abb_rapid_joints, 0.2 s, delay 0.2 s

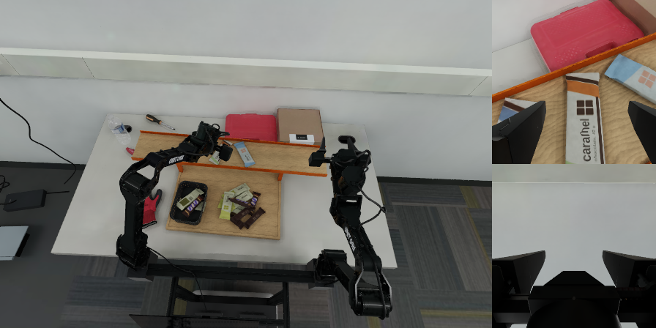R joints 1 59 30 34 -1 0, 369 -326 496, 100 3 9, -3 100 0, 80. L joints -26 122 77 -1 -1 0, 492 103 247, 65 -30 -70, -42 -91 -1, 65. Camera -164 -39 1213, 51 1 -86, 7 -100 3
T_ROB_R: MoveAbsJ [1.1,59.4,30.3,34.4,-0.8,0.0], vmax, fine, tool0;
T_ROB_R: g_MoveTo 79.8;
T_ROB_L: MoveAbsJ [-25.7,121.8,77.0,-0.7,-1.0,0.4], vmax, fine, tool0;
T_ROB_L: g_MoveTo 64.9;

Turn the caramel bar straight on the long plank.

T_ROB_L: MoveAbsJ [-25.6,124.8,74.1,4.9,-0.7,0.1], vmax, fine, tool0;
T_ROB_L: g_MoveTo 64.1;
